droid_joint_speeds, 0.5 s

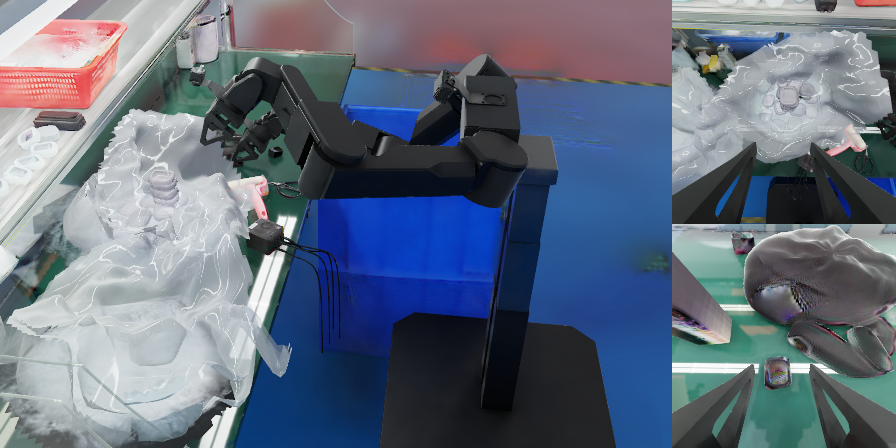R joints -41 14 1 -66 -14 5 61, 658 -296 34, 72 2 -69, 3 -100 -1, 62. L joints 109 -35 -89 93 88 59 -71, 571 191 360, 64 0 -77, 2 -100 1, 61. Camera 103 1563 1107, 12 -82 -56, -99 -15 0

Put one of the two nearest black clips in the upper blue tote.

[-0.01, 0.00, 0.00, 0.08, -0.01, 0.02, -0.08, 0.48, 0.00, 0.00, 0.00, 0.00, 0.00, 0.00, 0.00, 0.38]
